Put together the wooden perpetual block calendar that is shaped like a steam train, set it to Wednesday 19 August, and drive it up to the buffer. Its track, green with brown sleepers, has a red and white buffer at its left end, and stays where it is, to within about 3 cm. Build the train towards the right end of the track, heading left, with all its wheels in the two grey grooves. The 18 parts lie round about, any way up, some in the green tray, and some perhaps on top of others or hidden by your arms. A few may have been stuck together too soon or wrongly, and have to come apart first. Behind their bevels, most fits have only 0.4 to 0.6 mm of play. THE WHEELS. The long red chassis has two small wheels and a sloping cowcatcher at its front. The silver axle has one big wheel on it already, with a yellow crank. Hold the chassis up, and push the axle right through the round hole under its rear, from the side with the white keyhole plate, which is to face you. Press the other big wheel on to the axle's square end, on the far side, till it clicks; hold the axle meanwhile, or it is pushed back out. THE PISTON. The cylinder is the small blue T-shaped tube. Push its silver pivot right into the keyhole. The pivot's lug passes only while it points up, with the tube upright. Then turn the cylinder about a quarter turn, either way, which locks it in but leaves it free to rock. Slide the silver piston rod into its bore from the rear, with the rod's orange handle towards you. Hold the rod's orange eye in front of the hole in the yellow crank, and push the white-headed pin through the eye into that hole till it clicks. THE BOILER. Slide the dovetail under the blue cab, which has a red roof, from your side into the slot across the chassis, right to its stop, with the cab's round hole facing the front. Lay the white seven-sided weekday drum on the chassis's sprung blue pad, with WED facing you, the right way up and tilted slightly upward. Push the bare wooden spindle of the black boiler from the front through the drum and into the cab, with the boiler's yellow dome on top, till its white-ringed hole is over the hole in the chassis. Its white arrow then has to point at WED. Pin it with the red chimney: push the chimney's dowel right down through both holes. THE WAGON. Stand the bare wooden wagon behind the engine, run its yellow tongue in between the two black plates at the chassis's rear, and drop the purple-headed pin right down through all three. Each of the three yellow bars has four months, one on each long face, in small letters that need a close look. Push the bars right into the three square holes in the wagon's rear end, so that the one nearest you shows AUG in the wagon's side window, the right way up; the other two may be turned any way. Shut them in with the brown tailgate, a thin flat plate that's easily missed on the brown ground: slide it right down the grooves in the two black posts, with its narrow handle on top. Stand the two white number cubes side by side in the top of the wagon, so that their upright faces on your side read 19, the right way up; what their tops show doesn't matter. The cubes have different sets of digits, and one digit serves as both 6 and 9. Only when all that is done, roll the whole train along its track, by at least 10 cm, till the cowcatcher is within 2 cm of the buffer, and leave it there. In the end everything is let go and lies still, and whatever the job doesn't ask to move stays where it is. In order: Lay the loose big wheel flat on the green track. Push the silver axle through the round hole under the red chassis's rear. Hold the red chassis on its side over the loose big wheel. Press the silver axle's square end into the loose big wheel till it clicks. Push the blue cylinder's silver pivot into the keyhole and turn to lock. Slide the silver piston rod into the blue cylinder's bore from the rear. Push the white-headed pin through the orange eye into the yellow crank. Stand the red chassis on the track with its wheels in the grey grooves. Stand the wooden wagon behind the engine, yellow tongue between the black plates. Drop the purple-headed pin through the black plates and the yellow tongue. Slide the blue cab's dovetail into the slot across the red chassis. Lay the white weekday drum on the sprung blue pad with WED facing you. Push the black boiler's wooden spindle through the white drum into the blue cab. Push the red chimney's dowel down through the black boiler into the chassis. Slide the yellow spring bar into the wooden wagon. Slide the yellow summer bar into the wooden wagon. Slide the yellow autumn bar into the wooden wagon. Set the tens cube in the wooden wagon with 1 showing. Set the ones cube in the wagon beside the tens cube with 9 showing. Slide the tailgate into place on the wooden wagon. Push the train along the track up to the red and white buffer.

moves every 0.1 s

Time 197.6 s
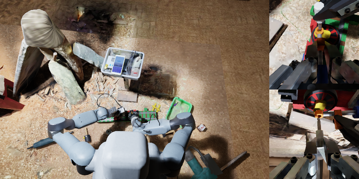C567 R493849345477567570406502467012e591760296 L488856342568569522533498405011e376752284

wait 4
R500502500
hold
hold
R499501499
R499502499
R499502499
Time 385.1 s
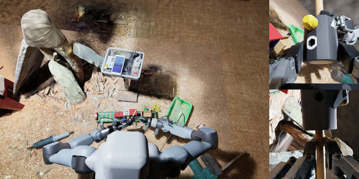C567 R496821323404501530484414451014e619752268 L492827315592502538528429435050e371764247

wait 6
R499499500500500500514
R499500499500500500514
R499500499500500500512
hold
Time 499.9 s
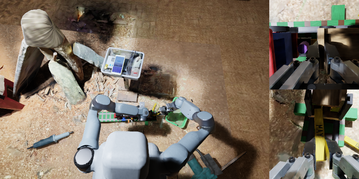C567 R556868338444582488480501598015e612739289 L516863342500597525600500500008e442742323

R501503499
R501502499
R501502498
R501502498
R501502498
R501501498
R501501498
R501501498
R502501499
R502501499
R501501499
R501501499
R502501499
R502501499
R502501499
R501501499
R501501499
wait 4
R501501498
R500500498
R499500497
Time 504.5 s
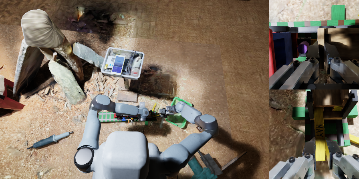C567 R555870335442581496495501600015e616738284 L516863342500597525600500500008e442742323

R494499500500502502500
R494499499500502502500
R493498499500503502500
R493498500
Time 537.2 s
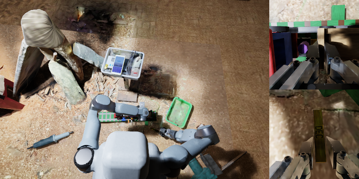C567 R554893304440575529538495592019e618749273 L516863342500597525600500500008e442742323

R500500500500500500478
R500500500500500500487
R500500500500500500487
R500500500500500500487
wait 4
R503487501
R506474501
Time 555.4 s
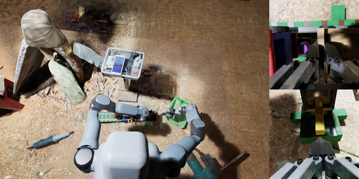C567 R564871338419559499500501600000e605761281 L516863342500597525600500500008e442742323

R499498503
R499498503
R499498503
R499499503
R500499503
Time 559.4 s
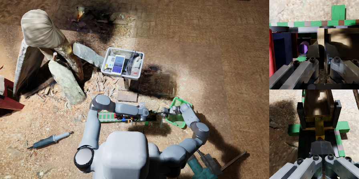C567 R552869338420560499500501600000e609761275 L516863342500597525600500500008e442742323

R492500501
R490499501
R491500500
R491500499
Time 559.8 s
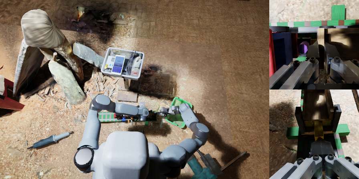C567 R549869339419559500500501600000e608762275 L516863342500597525600500500008e442742323

R492500499
R492501499
R492501499
R492501498
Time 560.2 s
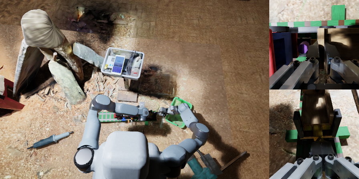C567 R547869339419559500500500600000e608762274 L516863342500597525600500500008e442742323

R491501497e498506495
R491501498e498507494
R490499500
R491499500
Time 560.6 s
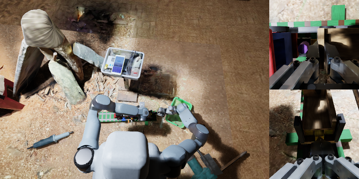C567 R544869339419559500500501600000e608764273 L516863342500597525600500500008e442742323

R491500499
R493500499
R495500499
R496501500
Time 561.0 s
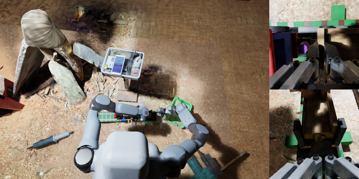C567 R542869339419559500500501600000e608764273 L516863342500597525600500500008e442742323

R494501499
R494501499
R494501499
R494501499
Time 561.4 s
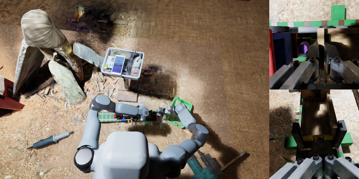C567 R541869339420559500500501600000e608764273 L516863342500597525600500500008e442742323

R493501498
R492500498e497506496
R491500498e497506496
R490499499
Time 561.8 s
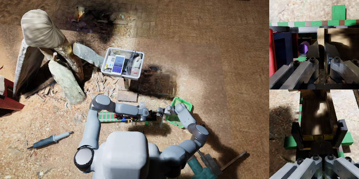C567 R541870339420560500501501600000e607765272 L516863342500597525600500500008e442742323

R490499499
R491499498
R491499498
R491499499
R500500500500500500500
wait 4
R502499500
R505498500
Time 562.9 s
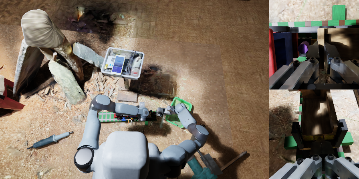C567 R541870339420560500500501600000e608765272 L516863342500597525600500500008e442742323

R508498500
R509499500500500501500
R510499500
R510499501
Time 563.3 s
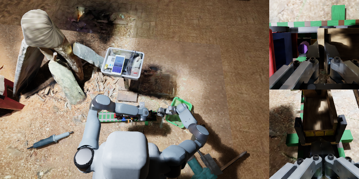C567 R544869338419559499500501600000e608765272 L516863342500597525600500500008e442742323

R506499501
R505500501 L500500499500500500514
R502499501 L500500499500500500510
R502499501 L500500499500500500508
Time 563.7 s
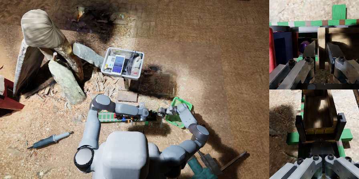C567 R545869338419559499500501600000e608765272 L516863342500597525600500500016e442742323

R502499501
R501499501
R501499501
R501500501
R502500501
R502500502
R501500501
R501499501
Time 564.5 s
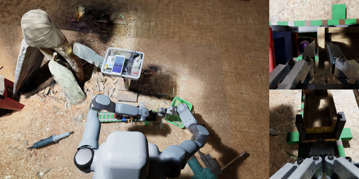C567 R545869338419559500500501600000e609764271 L516863342500597525600500500017e441741323

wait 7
R508488501500500500540 L500487497
R515476501500500500540 L500473494
R526481499500508500540 L502465494
R530492494500515500539 L502465493
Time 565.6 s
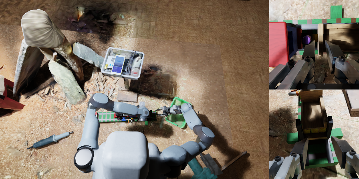C567 R551861340419559504505500600040e613760268 L516855340500597525600500501017e439737324

R534504483498518499527 L496468491500499497500
R532506483497519499515 L492470490500498495500e471490500
R530506484497519499500 L486472488500497495500e465491498
R530507484498519499500 L487472486500497494500
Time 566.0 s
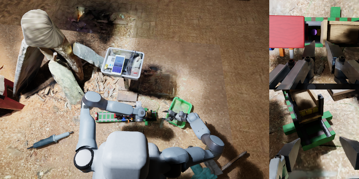C567 R567863335425560528536502593066e623752252 L511842336504597525600494505017e428732324

R531507483498519499500e513486468 L486472486500497493500
R531507482497519499500e511486470 L485472486501497493500
R531506484497519499500 L484473486501497493500
R531507484498519499500 L484474486500497493500
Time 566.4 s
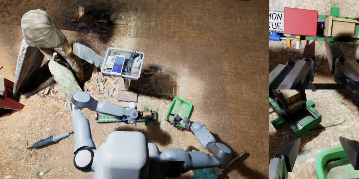C567 R581865330437562547562503579066e627746242 L503831332512596526598485511017e413727322

R531507484498519499500 L478480490500496493500e462484487
R531508483497519500500 L474486491501496492500e459484483
R531507484498519500500 L468492491501496493500
R531507484498519499500 L467494491500496493500
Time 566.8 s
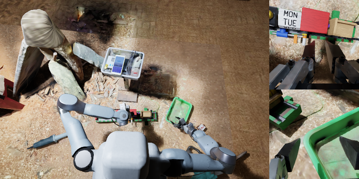C567 R595867326454564562582503558066e630740236 L492826329521594529595474517017e396721314

R531507483497519499500 L468494492500496493500
R531506484498519499500 L468494492500496494500
R531507484498519499500 L468494491500496493500e462484466
R530508483497519499500 L468493492500496493500e463483462
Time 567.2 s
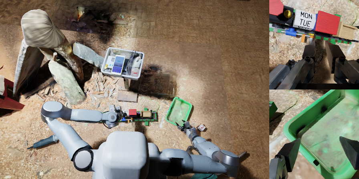C567 R609869321474566571595503532066e631736233 L479823327528591531591464522017e378718300

R530507484498519499500 L466494492500496494500
R530506484498519500500 L468494493500496493500
R531507484498519500500 L468494493500495493500
R532506485498519499500e499501490 L468494493500495493500
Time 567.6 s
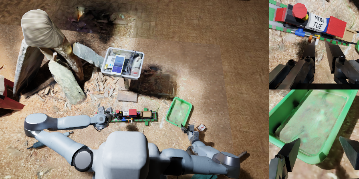C567 R622871316496567574600502503066e631735231 L465821325535587533585455527017e363714279

R531506486498519499500e499502489 L469494493500496493500e476492443
R530507486498520499500 L468494494500495493500e480493440
R530507486498520499500 L467494495501495493500
R530506487499519500500 L467494494501495493500
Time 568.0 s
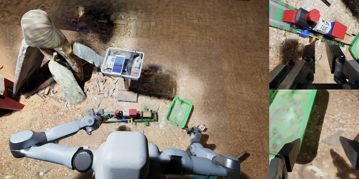C567 R636873310518569570597501474066e631736228 L453818323542583536578446532017e355713254

R531506487499519500500 L467494495500494493500
R532506487498519499500 L467494497500494493500
R529505489498518499500 L469495498501495494500
R524504491499515499500e497508492 L472495499501496495500
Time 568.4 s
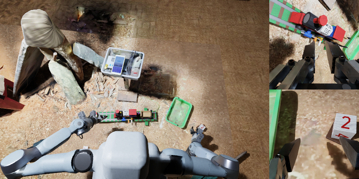C567 R648874306537570562586499450066e630738227 L441816321547579539571439536017e354714231

R518504492499512500500e496509491 L478496499501497496500
R511503494499507500500 L486498501501498498500
R510503495499505500500 L494500500
R510504494499506500500
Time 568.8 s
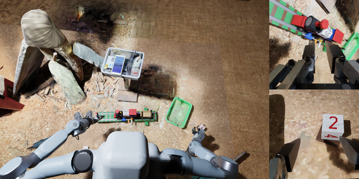C567 R654875304543570557580498440066e629740225 L436815321549577541568437537017e356715223

R510503494500506499500
R508502496500505500500
R507502497500505500500
R508502498499505499500
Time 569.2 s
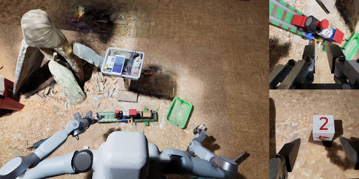C567 R657875302548570553576497435066e629741225 L436815321549577541568437537017e356715223

R506503497499504500500
R506502497500504500500
R504501498
R500502499
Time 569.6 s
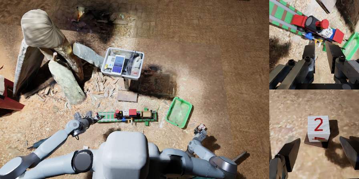C567 R659876302551570551573497431066e628742225 L436815321549577541568437537017e356715223

hold
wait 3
R505507504
R508512508500502500500
R509512509
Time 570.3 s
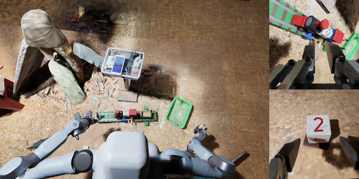C567 R661879303551570550572497430066e627746225 L436815321549577541568437537017e356715223

R508510509
R508508507
R506507505
R505506504
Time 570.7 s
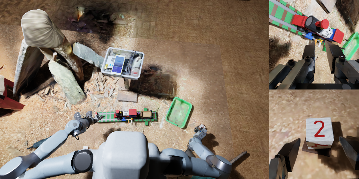C567 R663882306552570550571497430066e625750226 L436815321549577541568437537017e356715223

R503505503
R503505503
R503506503
R503505502
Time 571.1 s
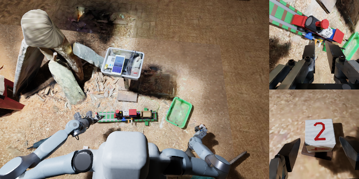C567 R665884307552570550571497430066e624752226 L436815321549577541568437537017e356715223

R501503501
hold
R498501499500500501460
R499501498499500501460
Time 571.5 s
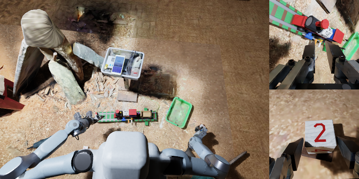C567 R665884308552570550571498430050e624753227 L436815321549577541568437537017e356715223

R499501499499500500460
R500501499500500500460
R499501500500500500460
R499501499500500500460
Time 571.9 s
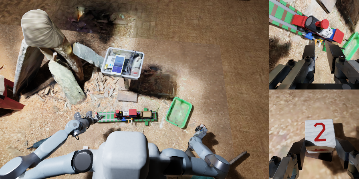C567 R665884308552570550571497430045e624752227 L436815321549577541568437537017e356715224

hold
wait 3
R496489499499498500490 L516501500502501494540
R493478500499497499490 L531503500505502487540
R495478501 L528506496503502489534
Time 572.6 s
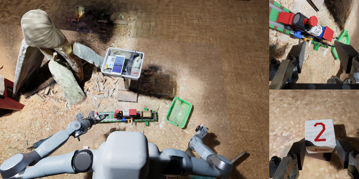C567 R664879308552570550572496431045e626748226 L444815321558569544561428533051e355714229

R481486502499493498490 L525508495502502490515
R469488502497488496490 L532505498505502487506
R470491501497489496490 L527508496503502489500
R469492501498489496490 L526509494502503490500
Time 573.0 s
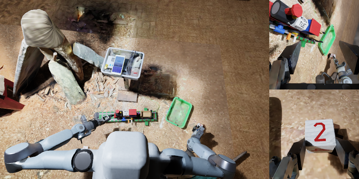C567 R654874309548568555581490442045e628743227 L456816321570555546548416526061e354713244

R467490501497487495490 L531506497504502487500
R469491500497488496490 L527508495504502489500
R469491501498489495490 L526511493503503490500
R467490501498487494490e501497497 L530508496504503488500e523515572
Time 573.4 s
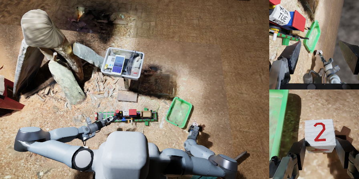C567 R642870310543566561589481458045e629740227 L468817321580537548532407519062e358716267

R469492500498489496490 L528508496504503490500e525516565
R471491500499489495490 L527510494503503490500
R468488503499487493490 L530509496504503488500
R469492500499489495490 L528507498504503489500e529531538
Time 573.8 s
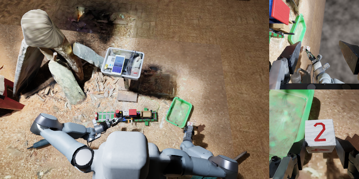C567 R629866311538564567593473474045e629739226 L480819320586520546516402512062e368726286

R470491500500489495490 L513506500502501495500e521514528
R468489501500488494490 L503505498
R470492500499489495490 L499502499
R470491500500489495490
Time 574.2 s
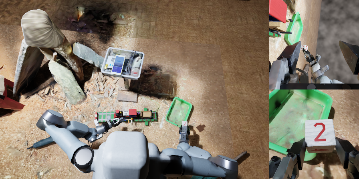C567 R617862312531561573593466489045e629739226 L482820320587517546514402511062e373729293

R469489501501488493490 Le507497510
R470491501500489494490 Le508497511
R469492501500489495490
R467488503502488494490
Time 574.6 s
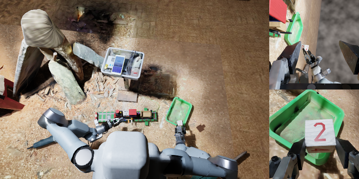C567 R605858314524557579590457504045e629739226 L482820320587517546514402511062e375728295

R470490502502489495490
R469491501502489495490
R468489502502488493490
R469491501502490494490
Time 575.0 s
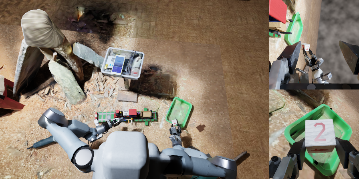C567 R593853315515553584584448518045e629741226 L482820320587517546514402511062e375728295

R469490502503490495490e497507495
R467489502504488494490
R471491501503490495490
R472491501503490495490
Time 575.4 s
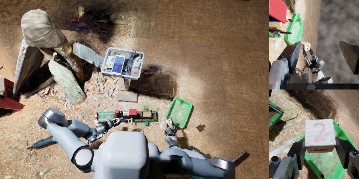C567 R580849316505548588576441528045e628743225 L482820320587517546514402511062e375728295

R467489502504489494490
R470490502504490494490
R470490502505490495490 Le503499504
R468489503506489494490 Le503499504
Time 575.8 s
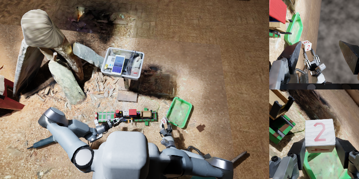C567 R568845317495541591565432534045e627746225 L482820320587517546514402511062e375728296

R471490502505490495490
R471490502505490495490
R468489503506489494490
R470490502505490496490
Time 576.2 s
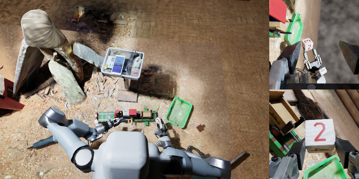C567 R555841318484535592554425538045e625749226 L482820320587517546514402511062e376728296

R471490502505490496490
R468489503507489494490
R470490503506491495490e495510498
R471491503506491496490e495509498
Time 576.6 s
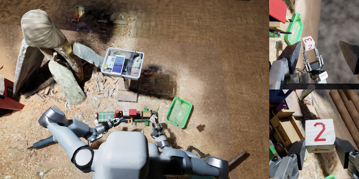C567 R544837319474529592544419539045e624752226 L482820320587517546514402511062e376728296

R469489503508489496490
R473490503507491496490
R473491503507491496490
R468489503508489495490
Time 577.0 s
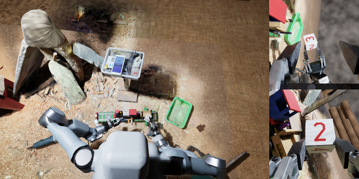C567 R530832320460521589532412535045e622756228 L482820320587517546514402511062e376728296

R472491503507491496490
R472490503508491497490
R468490503509490496490
R472491504508491497490
